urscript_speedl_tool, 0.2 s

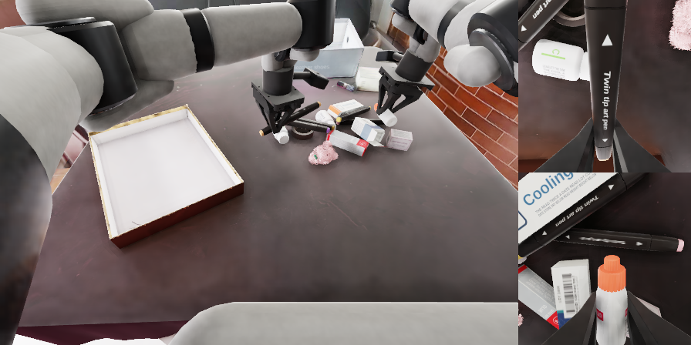R 301 334 533, -19 98 3, 97 18 14, 23. L 34 328 460, 0 100 1, 45 1 -89, 14. Base. Camera 399, 0 72 70, 100 0 0

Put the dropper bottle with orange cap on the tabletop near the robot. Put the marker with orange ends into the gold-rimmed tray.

speedl(in_tool([-0.005, -0.006, -0.046, -0.03, 0.03, 0.01]), a=5) # right
rq_move(255) # right
speedl(in_tool([-0.021, 0.020, -0.016, -0.09, -0.01, 0.00]), a=5) # left
rq_move(255) # left
set_base([0.000, 0.000, 0.00])
